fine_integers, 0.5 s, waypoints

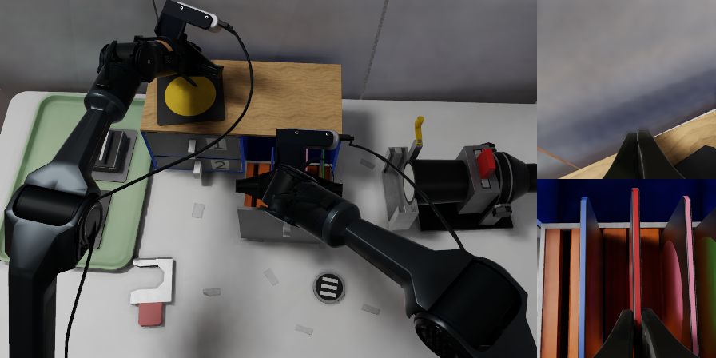R 379 -27 141, 48 -1 -87, -2 -100 0, 4. L 622 146 178, 66 -29 -69, -40 -92 1, 0. Camera -17 -7 956, 44 1 -90, 3 -100 0
37918,-2735,14064,30380,-268,7846,399,62155,14604,17759,26896,-5537,11396,0

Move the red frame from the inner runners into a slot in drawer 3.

38113,-2732,12564,30301,-216,7988,0,62149,14606,17754,26900,-5540,11394,0
